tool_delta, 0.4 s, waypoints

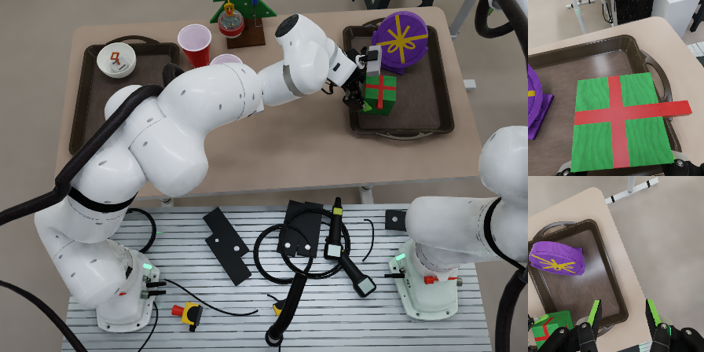R 559 805 745, 5 98 17, 95 0 -30, 60. L 275 1021 653, 66 75 -9, -14 0 -99, 77. Camera 1105, -1 93 38, 100 1 0

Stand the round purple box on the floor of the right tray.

R500500500500500500500 L533473536500500498460
